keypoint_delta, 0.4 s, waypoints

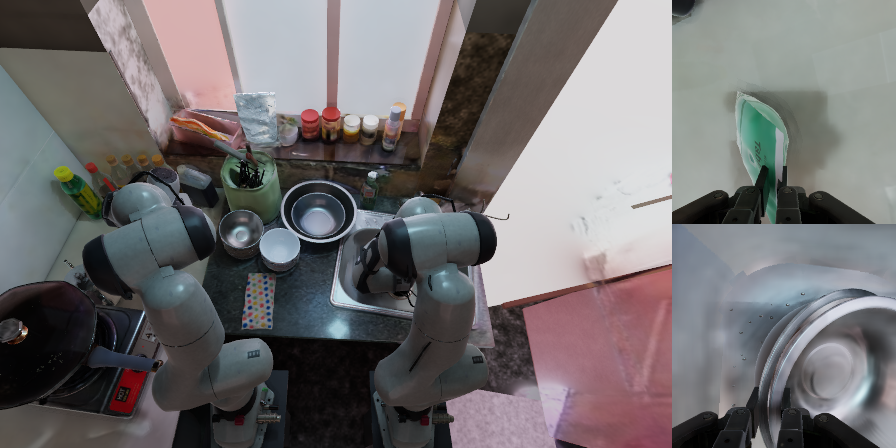R 197 1255 559, 1 100 5, 4 -5 100, 20. L -584 1114 661, -36 93 -1, 90 35 -27, 11. Camera 1225, 2 84 54, 100 -3 0

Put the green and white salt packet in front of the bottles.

R499532500499500520497502481 L495512507483494505502500499
